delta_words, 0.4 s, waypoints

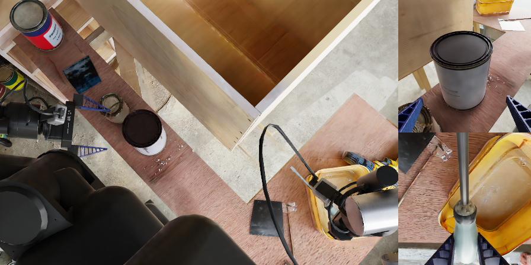R 353 851 -37, 5 100 -6, 69 1 72, 27. L -249 856 192, 94 34 -3, -3 0 -100, 103. Camera 985, 0 98 21, 100 0 0

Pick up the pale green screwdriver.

R left 159 down 26 near 56 tipnear 8 cw 8 tipright 7 close 27 L right 0 open 1
